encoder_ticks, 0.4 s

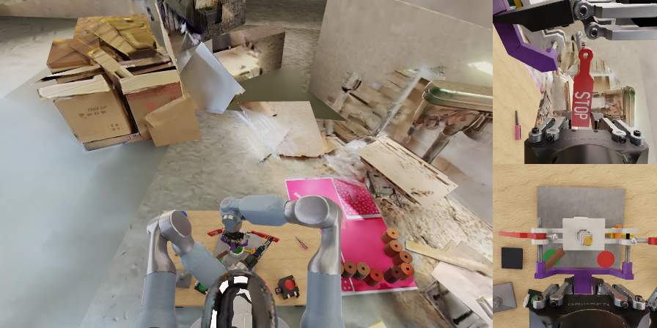R joints -123 -84 81 88 -155 -13 58, 438 29 564, -5 0 -100, -21 -98 1, 26. L joints 146 83 -63 -112 140 -45 68, 451 -145 592, 73 -67 -15, 1 -20 98, 28. Camera -59 1 1676, 68 -3 -74, -1 -100 2
646,1096,2966,3054,281,1904,2713,26,3707,2992,1328,769,3643,1531,2819,28

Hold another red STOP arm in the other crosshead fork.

646,1096,2966,3054,281,1904,2713,8,3714,2988,1337,784,3648,1528,2830,10
